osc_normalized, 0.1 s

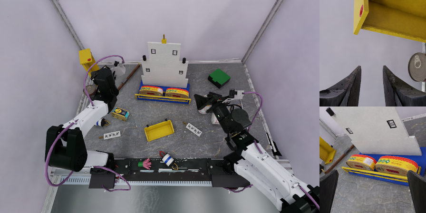R 281 -166 258, 94 34 6, 32 -81 -50, 84. L 413 370 272, 86 50 -13, 8 -37 -92, 24. Camera -108 16 857, 49 3 -87, 1 -100 -3

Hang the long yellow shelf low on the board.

[-0.029, -0.067, 0.009, 0.119, 0.013, -0.039, -1.00, 0.048, 0.032, -0.011, 0.106, 0.036, 0.026, 0.42]
